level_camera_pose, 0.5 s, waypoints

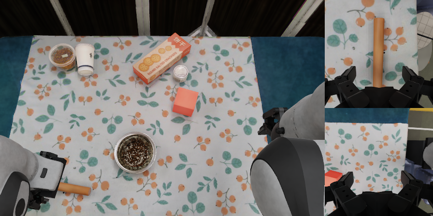R 237 522 100, 1 100 -2, 3 -2 -100, 85. L -309 746 52, -1 100 -9, -14 -9 -99, 85. Camera 831, 2 93 36, 100 -2 0
R559630275501600498503498400085 L423686263499600491486491401085

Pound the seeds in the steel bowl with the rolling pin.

L420694262498599490484490402085
